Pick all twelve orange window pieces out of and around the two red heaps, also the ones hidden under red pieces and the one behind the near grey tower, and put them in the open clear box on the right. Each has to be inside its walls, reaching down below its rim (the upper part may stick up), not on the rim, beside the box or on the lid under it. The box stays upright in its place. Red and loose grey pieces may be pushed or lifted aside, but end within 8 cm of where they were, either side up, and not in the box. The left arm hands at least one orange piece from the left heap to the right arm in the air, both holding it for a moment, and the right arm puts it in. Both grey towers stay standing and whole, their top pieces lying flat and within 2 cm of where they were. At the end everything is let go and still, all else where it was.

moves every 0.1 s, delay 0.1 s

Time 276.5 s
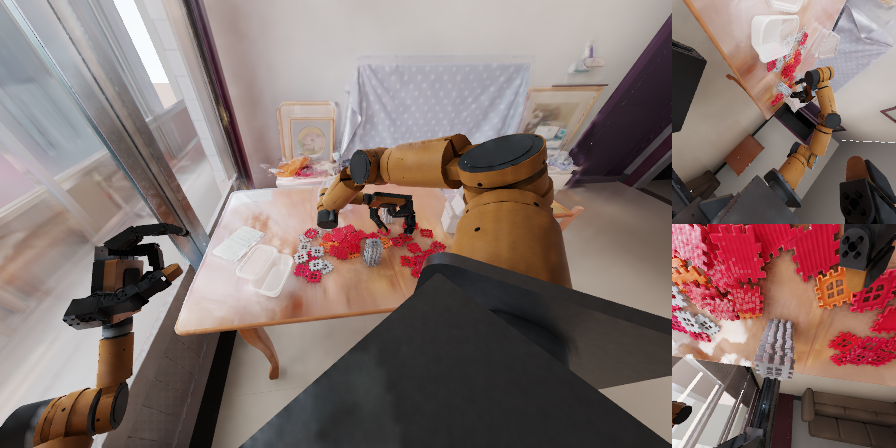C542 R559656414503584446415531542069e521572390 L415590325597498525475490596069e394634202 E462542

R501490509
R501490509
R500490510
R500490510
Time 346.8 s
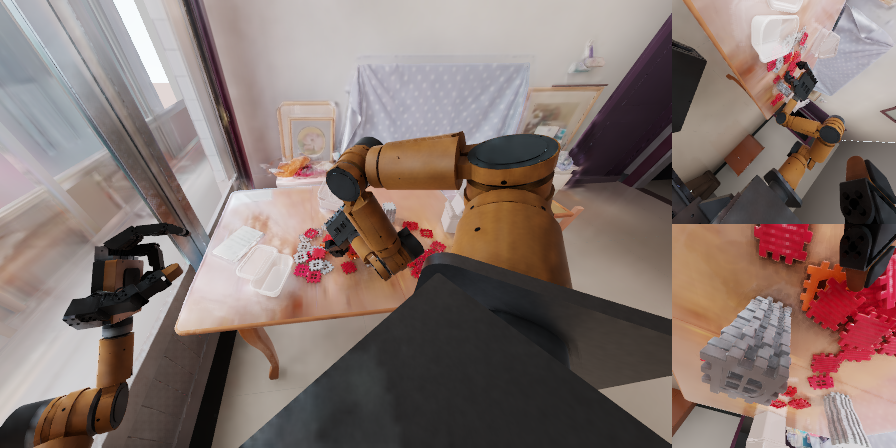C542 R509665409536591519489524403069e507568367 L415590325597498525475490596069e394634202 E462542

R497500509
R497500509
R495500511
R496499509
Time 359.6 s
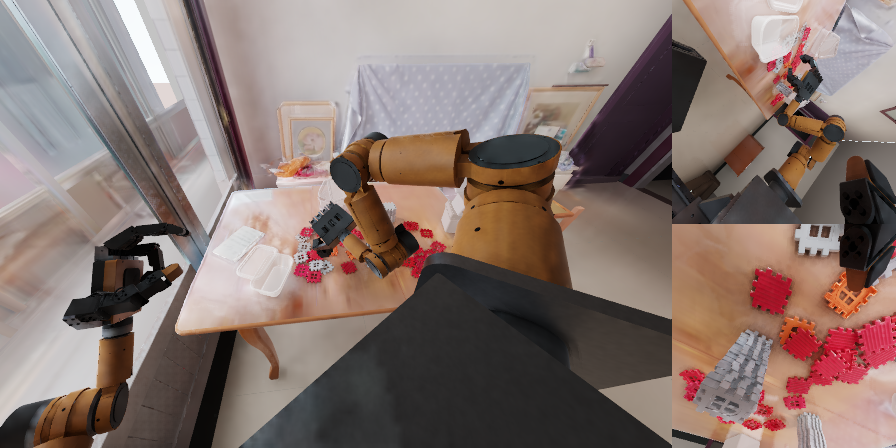C542 R492660402517597517497518402069e508566372 L415590325597498525475490596069e394634202 E462542

R503502494498504503500
R503502494498504504500e496503491
R503502495499505503500e494502489
R502501495499504502500
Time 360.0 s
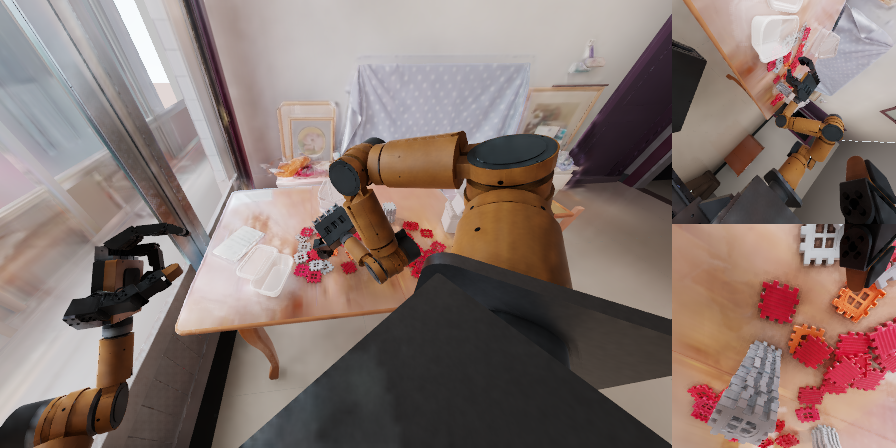C542 R494661400514598514489516402069e508568371 L415590325597498525475490596069e394634202 E462542

R502502494498503503500
R502501496499503502500
R502501497499503501500e495499489
R502502497499502502500e494498487
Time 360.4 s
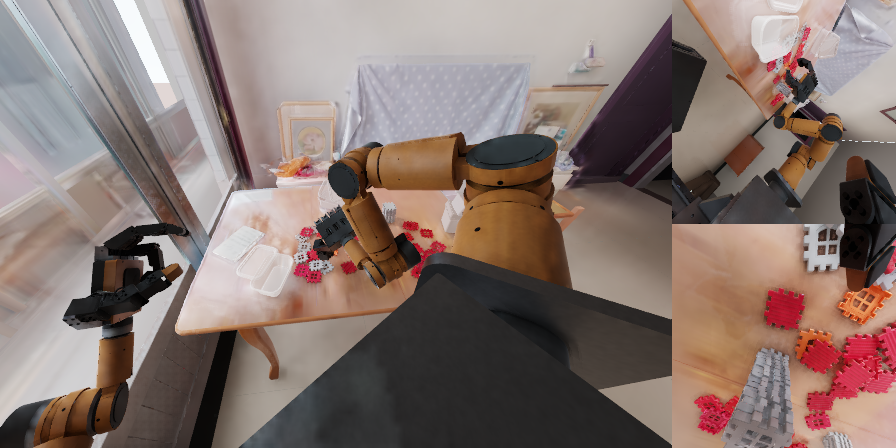C542 R495661398511599511484513402069e507569369 L415590325597498525475490596069e394634202 E462542

R501501497500502502500
R501501497499502501500
R501501497499502501500
R501501498499502502500e496498490
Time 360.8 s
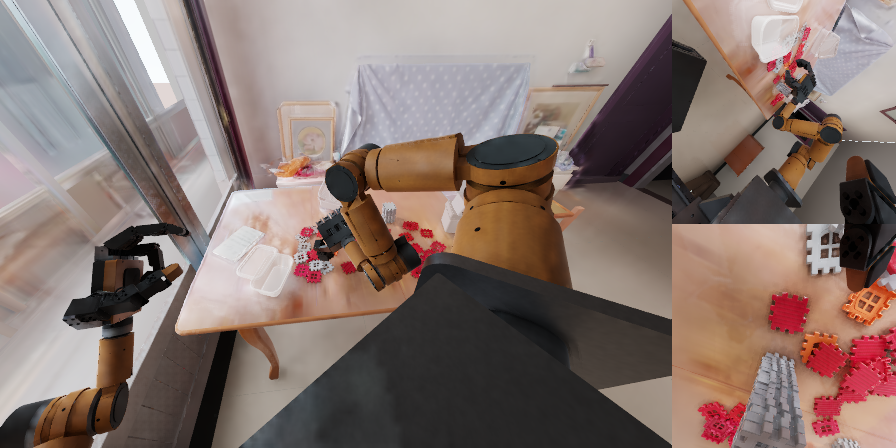C542 R495661397509599510481512403069e506569366 L415590325597498525475490596069e394634202 E462542

R501501497e495498488
R500500497500501501500
R500502498
R500502499500501500500
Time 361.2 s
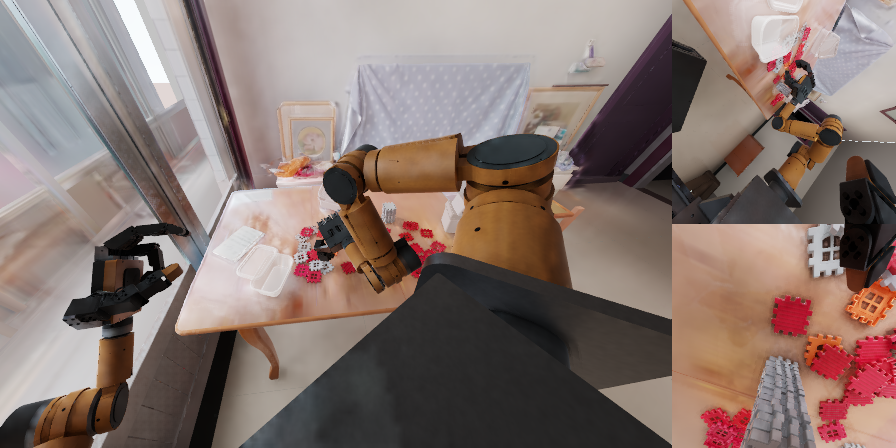C542 R496662396507599509479511403069e505569363 L415590325597498525475490596069e394634202 E462542

R501502499500501501500
R501502499499501501500e497500493
R501503499e497498492
R499501498500501501500
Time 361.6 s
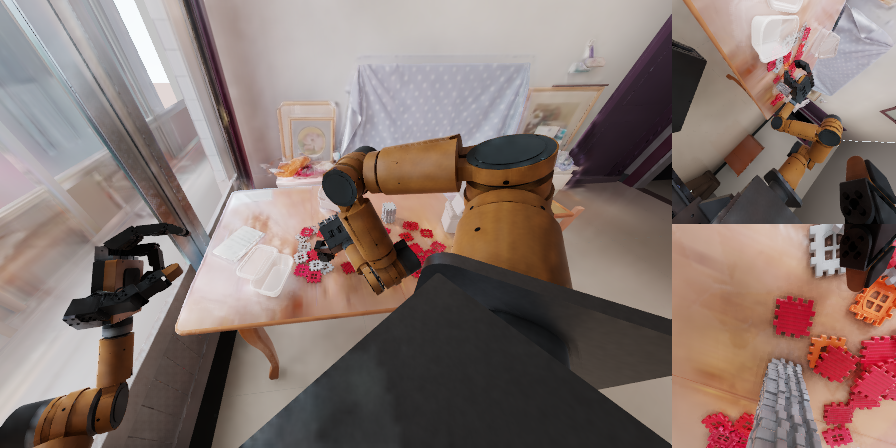C542 R496663395507599508477510403069e504569362 L415590325597498525475490596069e394634202 E462542

R500502498
R500502499
hold
hold
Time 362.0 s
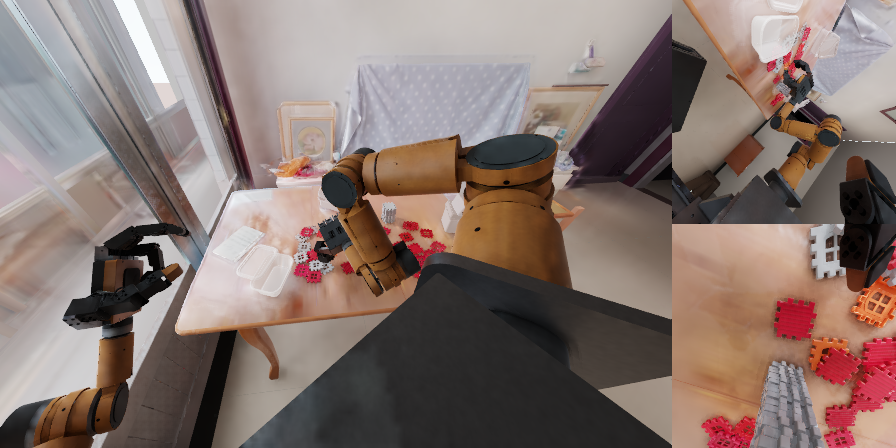C542 R496663395506599508476510403069e504570362 L415590325597498525475490596069e394634202 E462542

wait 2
R502502502e501501501
R504505505e502505503
R504506506500499500500e502505504
R502503503e501503502
hold
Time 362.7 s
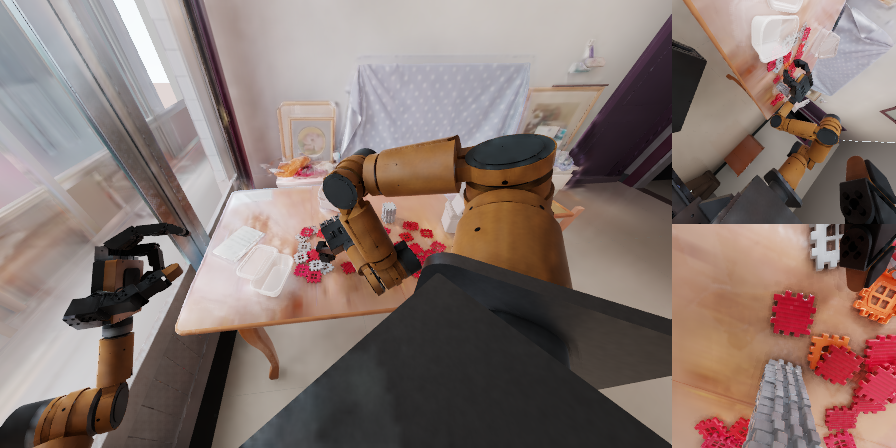C542 R497665397506599508477509403069e505571362 L415590325597498525475490596069e394634202 E462542

hold
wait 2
R500504501
R500509501
R500508500
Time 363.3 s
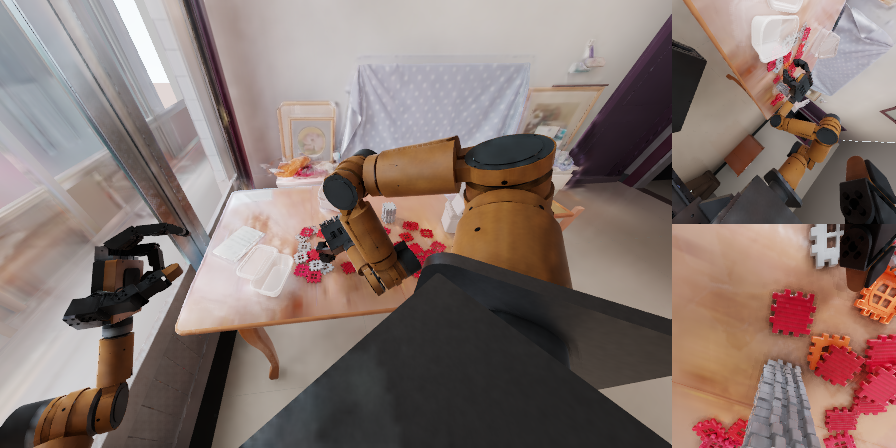C542 R497667397506599508477509403069e505572362 L415590325597498525475490596069e394634202 E462542

R500506500
R500504500
R500503500
R500502500500499500494
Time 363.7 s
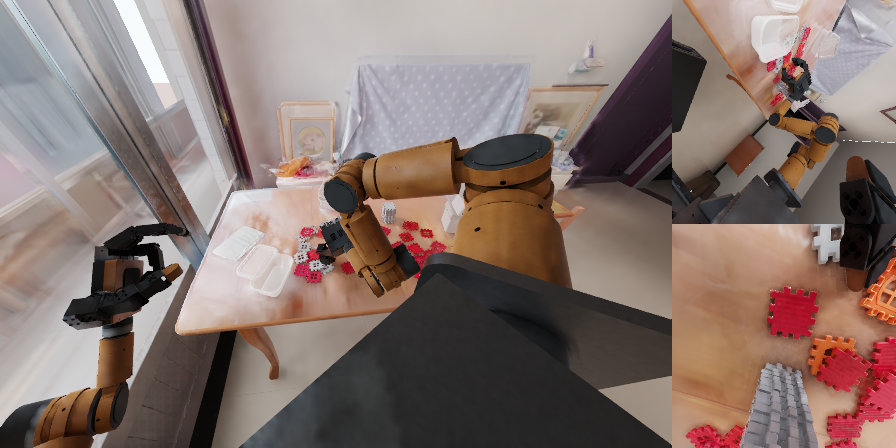C542 R497668397506599508477509403069e505574362 L415590325597498525475490596069e394634202 E462542

R501501499500499500494
R500500500500500500500
R500500500
hold
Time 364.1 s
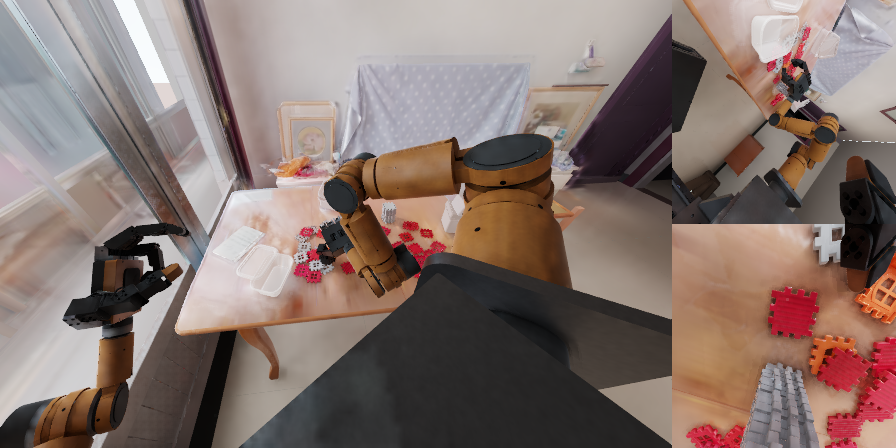C542 R497668397505599508477509403062e505574362 L415590325597498525475490596069e394634202 E462542

hold
hold
R500497500500499500507
R500493500500499500507
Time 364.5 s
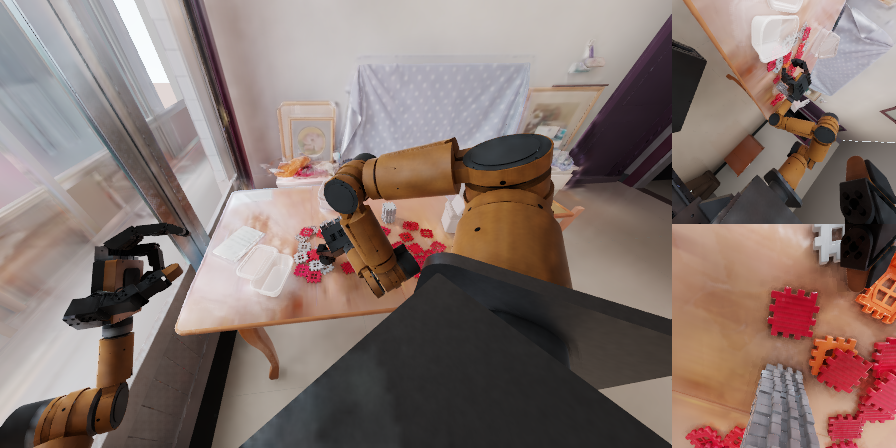C542 R497668397505600508478509403067e505574362 L415590325597498525475490596069e394634202 E462542

R496491499
R491491498
R489490498
R489490497
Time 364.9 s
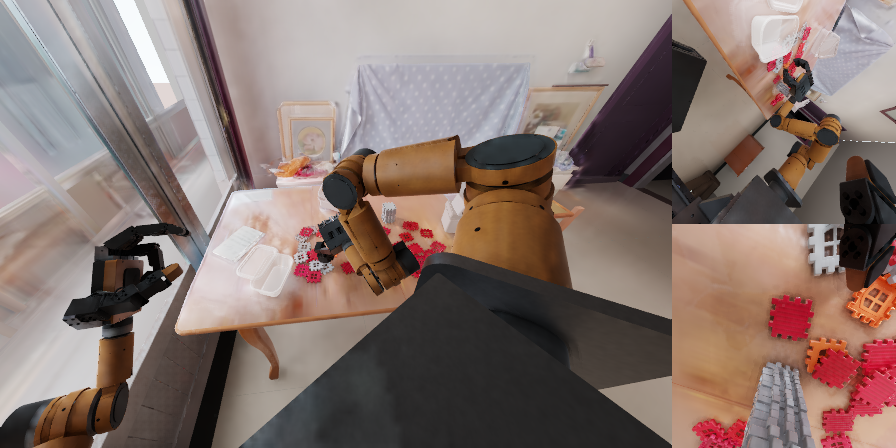C542 R494664396506599508478510403069e504570362 L415590325597498525475490596069e394634202 E462542

R490491497
R490491497
R491491498
R495489499
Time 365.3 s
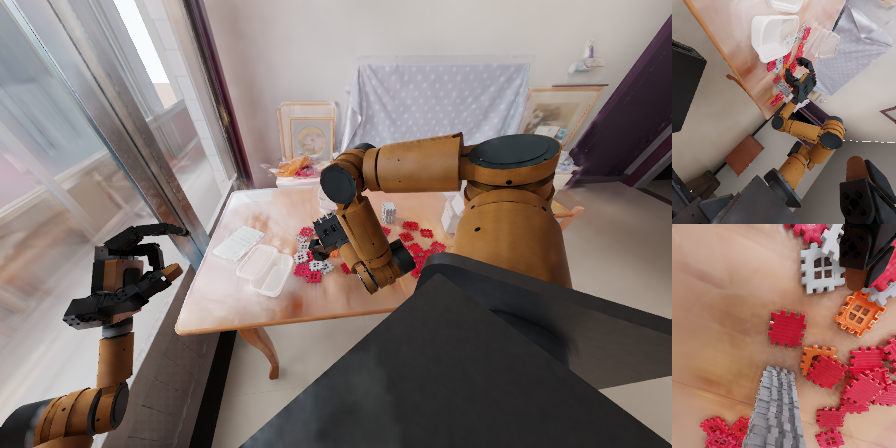C542 R490660395506599508478510403069e503565361 L415590325597498525475490596069e394634202 E462542

R498487500
R499488500
R500494500
hold
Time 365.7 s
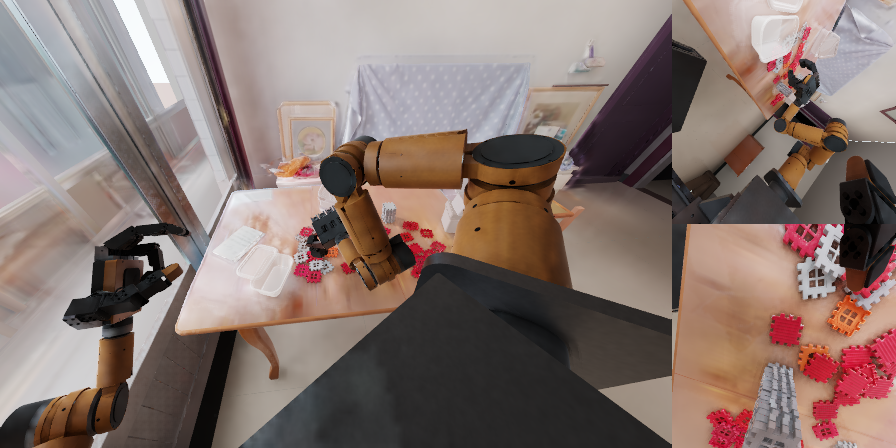C542 R490656395505600508478509403069e503562361 L415590325597498525475490596069e394634202 E462542

hold
hold
R507510501500502499500e500508498
R522527501500506497500e499523493
R525530499499506496500e500525492
